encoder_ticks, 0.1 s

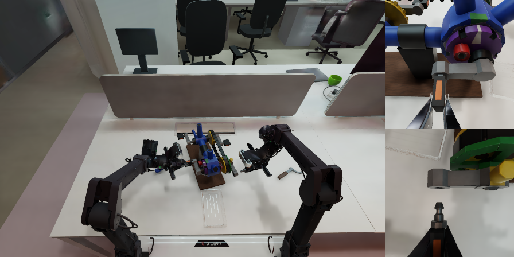R joints 8 105 91 -81 -28 -101, 314 -183 134, -16 47 -87, 96 28 -3, 11. L joints -8 91 55 -14 53 45, 346 103 136, 24 -84 -49, -96 -28 2, 11. Camera -120 72 890, 67 0 -74, -1 -100 0
2142,3241,3083,1131,1724,902,11,1951,3083,2674,1894,2646,2561,11

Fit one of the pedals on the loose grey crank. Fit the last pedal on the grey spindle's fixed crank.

2150,3225,3055,1159,1716,909,0,1951,3083,2674,1894,2646,2561,0
